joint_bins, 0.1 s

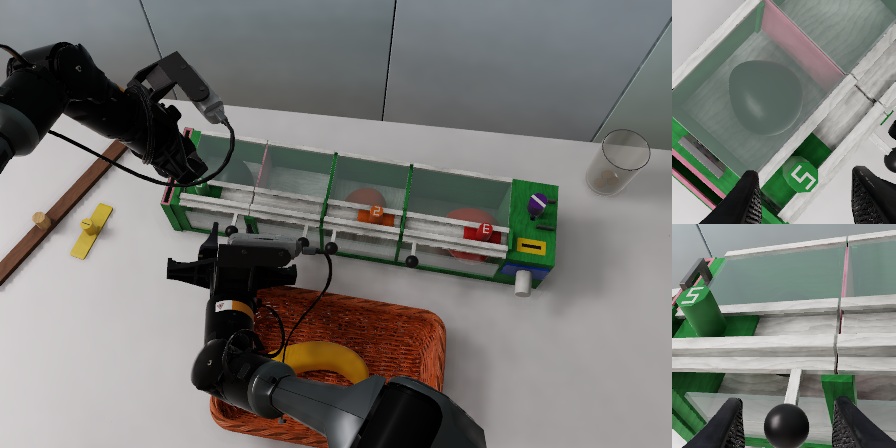R joints 70 143 -92 83 -50 -36, 369 151 91, 89 23 -39, 15 -96 -24, 38. L joints -3 113 -92 -18 63 46, 432 206 174, 13 -37 -92, -73 -67 17, 35. Camera 20 -35 939, 41 5 -91, 12 -99 0

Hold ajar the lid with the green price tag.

128 128 128 128 128 128 96 128 128 128 128 128 128 93
